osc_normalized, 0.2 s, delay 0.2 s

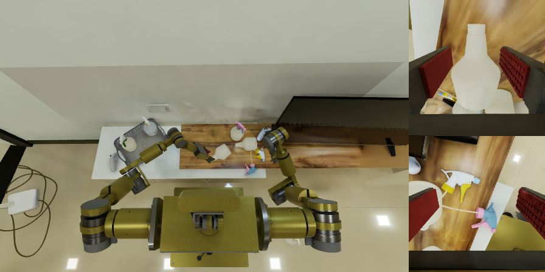R 398 -374 156, 3 -8 -100, -95 -32 -1, 83. L 414 -16 82, 7 -47 -88, 88 45 -16, 54. Camera -9 2 1410, 39 2 -92, 0 -100 -2

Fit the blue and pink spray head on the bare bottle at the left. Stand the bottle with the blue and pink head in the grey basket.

[-0.026, 0.052, -0.081, -0.004, -0.047, -0.309, -1.00, 0.000, 0.000, 0.000, 0.000, 0.000, 0.000, -0.33]
